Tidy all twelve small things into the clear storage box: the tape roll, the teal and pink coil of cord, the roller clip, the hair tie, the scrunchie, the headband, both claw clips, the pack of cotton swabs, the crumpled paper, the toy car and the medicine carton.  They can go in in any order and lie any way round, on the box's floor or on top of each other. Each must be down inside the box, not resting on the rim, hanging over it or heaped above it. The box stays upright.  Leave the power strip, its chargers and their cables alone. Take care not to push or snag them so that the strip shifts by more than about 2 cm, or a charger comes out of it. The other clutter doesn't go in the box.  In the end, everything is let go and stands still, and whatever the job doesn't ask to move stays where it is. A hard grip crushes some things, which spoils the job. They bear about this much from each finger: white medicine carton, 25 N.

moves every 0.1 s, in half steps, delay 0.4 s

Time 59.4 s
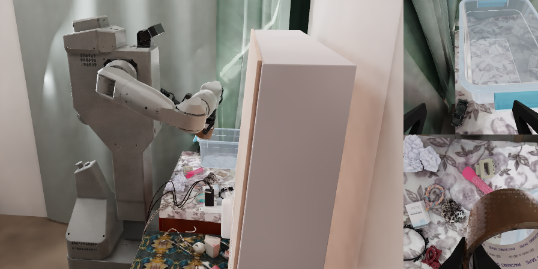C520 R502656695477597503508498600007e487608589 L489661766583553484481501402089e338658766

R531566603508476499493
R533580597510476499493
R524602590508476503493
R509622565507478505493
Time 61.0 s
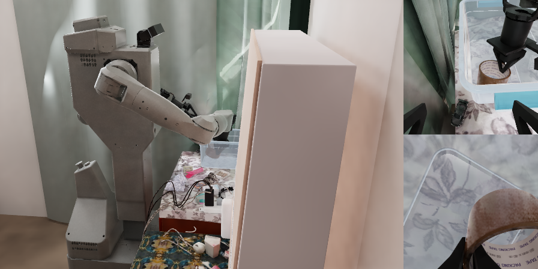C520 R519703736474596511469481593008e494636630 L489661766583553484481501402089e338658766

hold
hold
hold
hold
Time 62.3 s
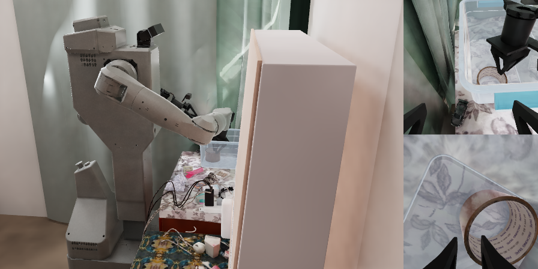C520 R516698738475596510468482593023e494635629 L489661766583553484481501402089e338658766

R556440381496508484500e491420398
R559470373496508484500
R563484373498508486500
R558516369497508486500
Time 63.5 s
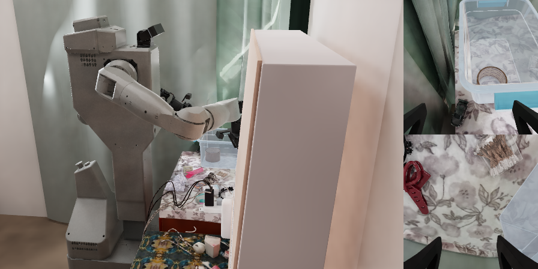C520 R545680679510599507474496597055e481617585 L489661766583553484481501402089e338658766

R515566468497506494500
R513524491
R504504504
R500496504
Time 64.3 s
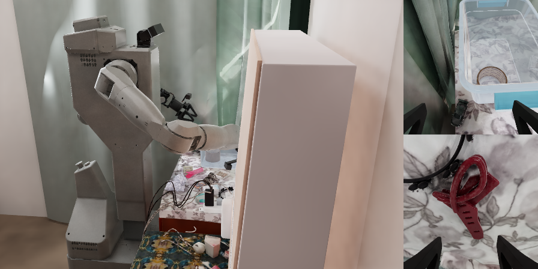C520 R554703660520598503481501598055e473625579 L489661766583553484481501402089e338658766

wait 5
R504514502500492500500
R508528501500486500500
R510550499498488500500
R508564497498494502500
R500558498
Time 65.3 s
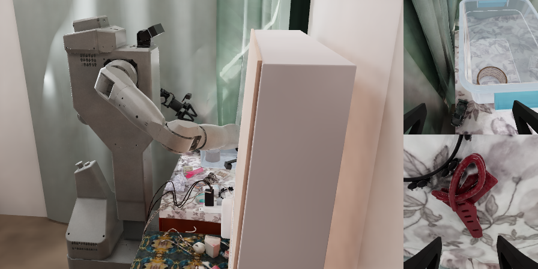C520 R554703660520598504480500598055e473625580 L489661766583553484481501402089e338658766

R496542500
R498520498498500500460
R500508500498500500460
R498504498500500500460
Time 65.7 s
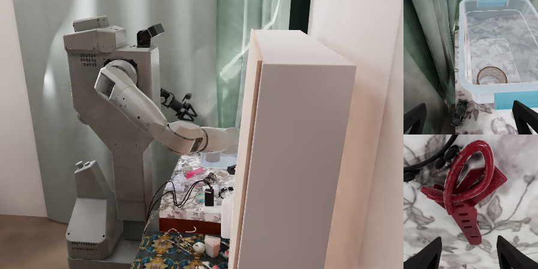C520 R558710661521598506474500597055e474627582 L489661766583553484481501402089e338658766

R500504498500500500469
R498504496498500500469
R500504496498500500469
R500484498
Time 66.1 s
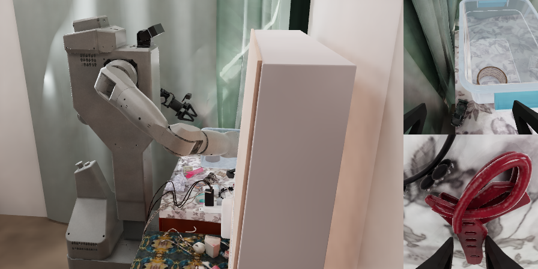C520 R557714662520598506473500596031e474629583 L489661766583553484481501402089e338658766

R500468498
R500450498
R504436500e506462483
R507456491e505470487
R509480489
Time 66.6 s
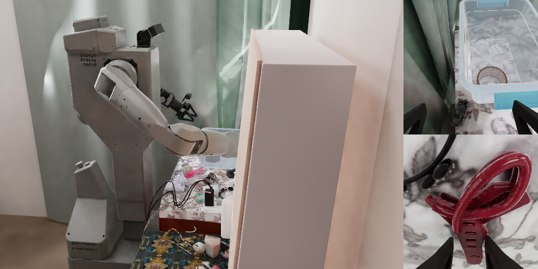C520 R556713662519598505473500596031e474628583 L489661766583553484481501402089e338658766

R501500494
R495508494
R496504496
R498502496
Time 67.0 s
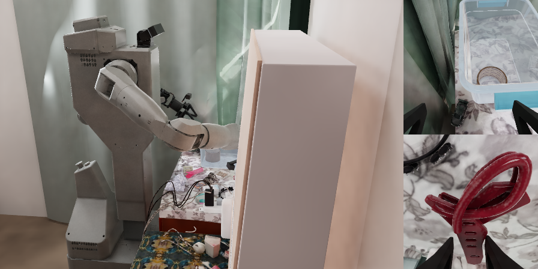C520 R557703663520598507473499596031e475623582 L489661766583553484481501402089e338658766

R500502496
hold
hold
hold
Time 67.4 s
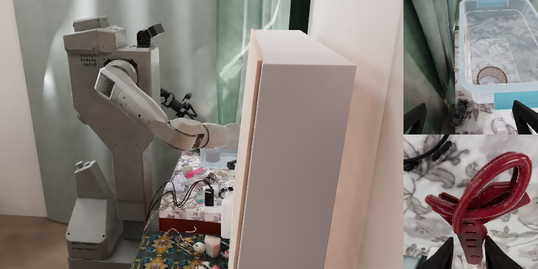C520 R557703663520598506473500596031e475623581 L489661766583553484481501402089e338658766

R498480502500498500490
R499458506500496500490
R495420531502492500490
R502386554502490498490
R502374588502486498490
R499380605502484496490
R488398632504482498490e565448557
R483410639502484500490e568450569
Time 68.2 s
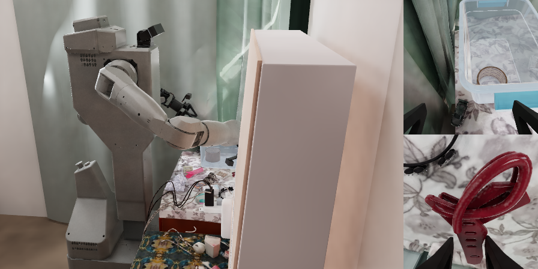C520 R555693665518598506470500595031e477619582 L489661766583553484481501402089e338658766

R487424636500486498490
R487432640502484498490
R483450639502484498490
R484462634502486498490
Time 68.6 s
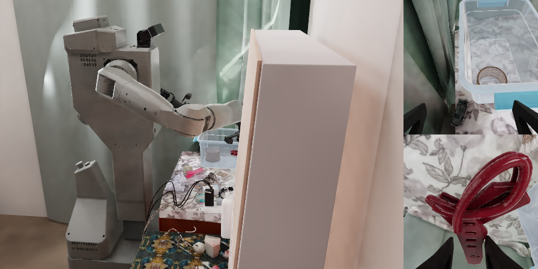C520 R553676682518598507463500593031e485611587 L489661766583553484481501402089e338658766

R482482631502488500490
R482496629502488500490
R483526625500488500490
R481550621500488500490
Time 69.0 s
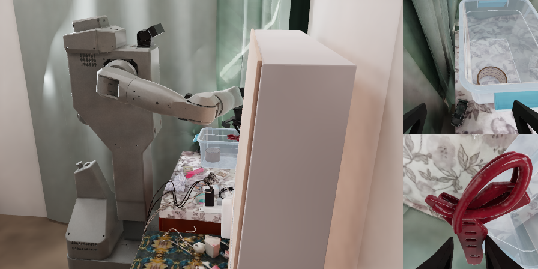C520 R550665707518598509454500589031e496606603 L489661766583553484481501402089e338658766

R480594597500486500490
R476624577500484502490
R480644542500490504490
R492646517500494504490
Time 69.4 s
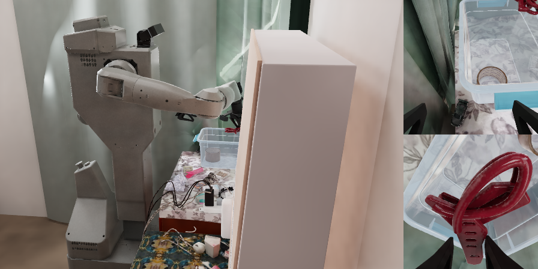C520 R549665729518598510448501585031e503607621 L489661766583553484481501402089e338658766

R496626504
R496606502
R494572505
R493544513
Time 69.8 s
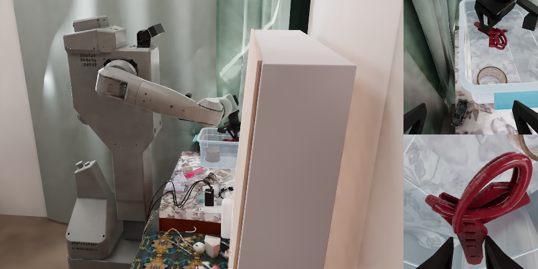C520 R546688743518598513441500581031e502620634 L489661766583553484481501402089e338658766

R496518515
R497508510
R499502506500500500514
R501500506500500500513
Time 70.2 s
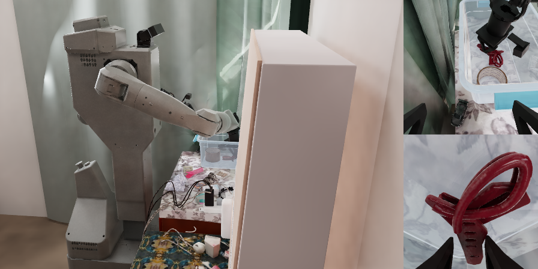C520 R546709740516598511441501581031e498631636 L489661766583553484481501402089e338658766

R499498508502500500512e496508504
R499498508e496508502
R497500506
hold
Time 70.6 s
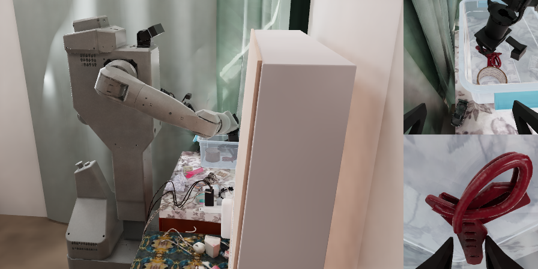C520 R546711741516598512441500580036e497632637 L489661766583553484481501402089e338658766

hold
hold
hold
hold
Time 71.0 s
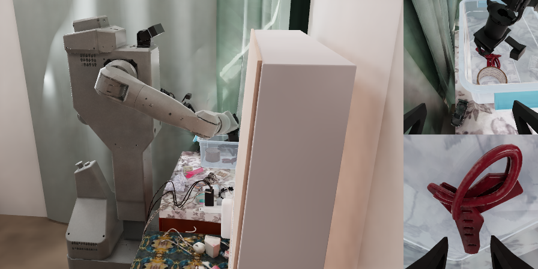C520 R546710742516598512441500581042e497632637 L489661766583553484481501402089e338658766

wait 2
R502478500
R502456500
R495410494502498502500
R495372489506494501500
R486360465508494499500
R478368444506496499500
R456394428504496502500e504424403
R444410426504494502500e495428402
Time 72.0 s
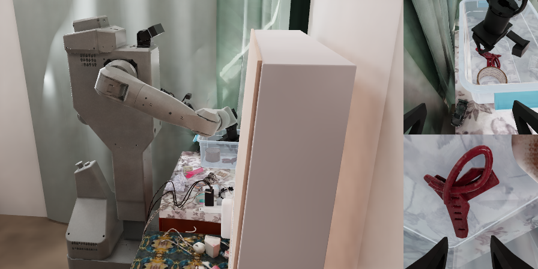C520 R542696744513598515438496578042e499627633 L489661766583553484481501402089e338658766

R437434420504494502500
R437448418506496501500
R430470415504498502500
R424486416504498502500
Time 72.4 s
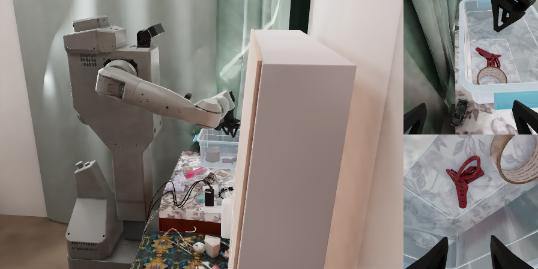C520 R533674734511597520435492575042e499615618 L489661766583553484481501402089e338658766

R421502420504496504500
R421516418504496504500
R417544420505496506500
R413562425507496505500
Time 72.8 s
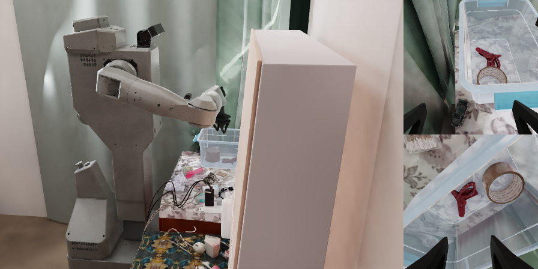C520 R519666720510597524432489572042e493611600 L489661766583553484481501402089e338658766

R423588442505496506500
R433602457505496506500
R458612482505496508500
R472614503505496508500
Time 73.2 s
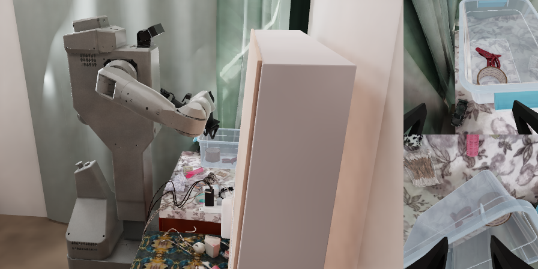C520 R506670708509596528429486570042e483614586 L489661766583553484481501402089e338658766

R491590509
R493562513
R495526513
R503506506
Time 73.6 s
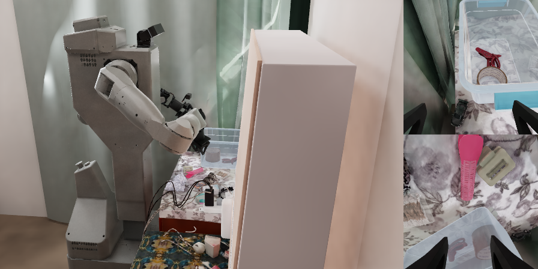C520 R495689701505595532427481566042e471625578 L489661766583553484481501402089e338658766

hold
hold
hold
hold
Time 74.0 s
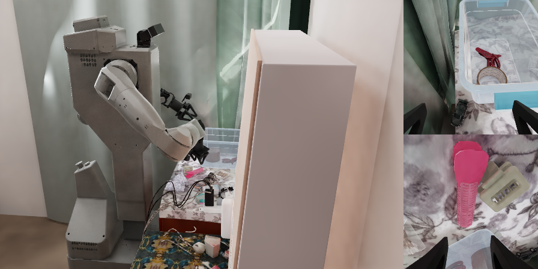C520 R493701703503595532427480566042e469632581 L489661766583553484481501402089e338658766

R506516503
R509532507
R509548513
R496558519
R492548517e490538519
R493532513e487532513
R495516507500500502460
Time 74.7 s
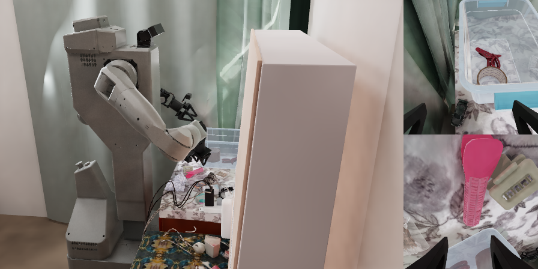C520 R496704703505595532428481566042e469633582 L489661766583553484481501402089e338658766

R494506503500500502460
R498500502500500500471
R500498500500500500478
R500498500500500500478
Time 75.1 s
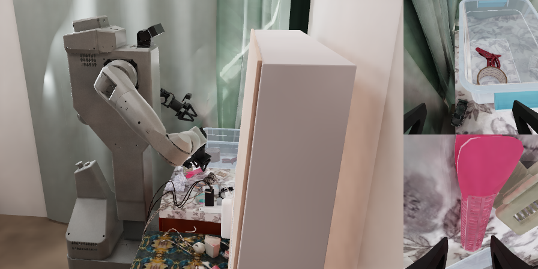C520 R496712706504595532428480566035e468639585 L489661766583553484481501402089e338658766

R500498500500500500478
R500482502
R500466500
R502448500
R502440500
R502462498
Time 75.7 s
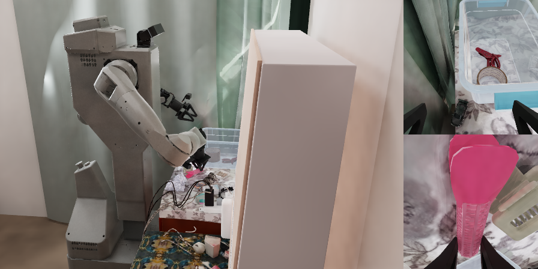C520 R495713706503595532428480566022e468639585 L489661766583553484481501402089e338658766

R504486496
R502500496
R499504494
R498504496
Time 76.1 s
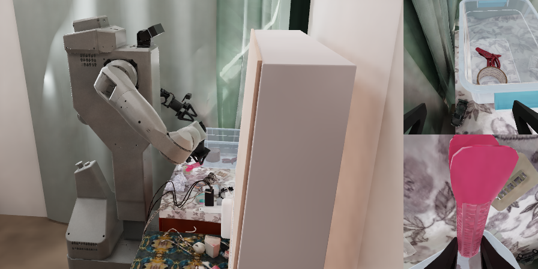C520 R495703708503594533428479566022e470637585 L489661766583553484481501402089e338658766

hold
hold
hold
hold
